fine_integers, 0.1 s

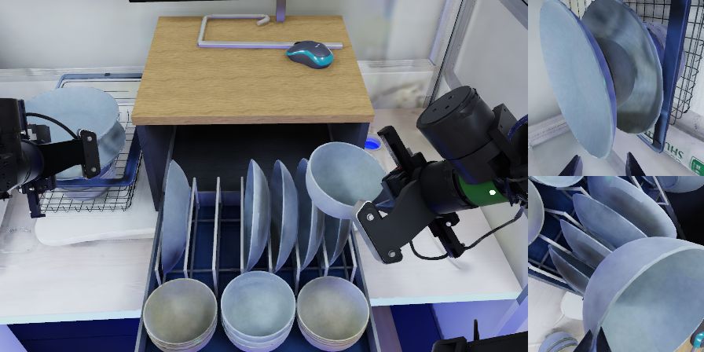R 143 -167 295, 49 43 -76, 58 48 65, 2. L 324 324 236, 82 7 -57, -57 -4 -82, 29. Camera -255 10 741, 71 -5 -70, -6 -100 1
14290,-16660,29506,11418,24583,9211,227,32443,32424,23646,-16909,15687,-8132,2906

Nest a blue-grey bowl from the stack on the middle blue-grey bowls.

11368,-11330,26327,9920,26413,8525,0,33072,32457,23930,-16759,15544,-8284,3008
